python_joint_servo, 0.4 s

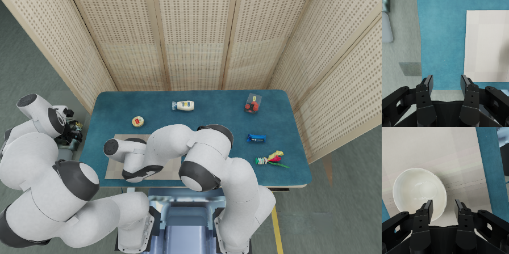R joints 43 26 21 -117 -33 140 147, 295 276 108, 20 -5 -98, -95 24 -21, 35. L joints 14 -15 28 -139 8 125 -9, 333 558 270, 0 0 -100, 1 -100 0, 45. Camera -92 -49 1166, 50 2 -87, 3 -100 -1
right.servo_j([0.749, 0.450, 0.362, -2.042, -0.571, 2.438, 2.559])
right.gripper.move(0.035)
left.servo_j([0.246, -0.267, 0.483, -2.422, 0.146, 2.175, -0.165])
left.gripper.move(0.045)

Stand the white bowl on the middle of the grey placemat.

right.servo_j([0.764, 0.331, 0.379, -2.053, -0.459, 2.347, 2.488])
left.gripper.move(0.044)
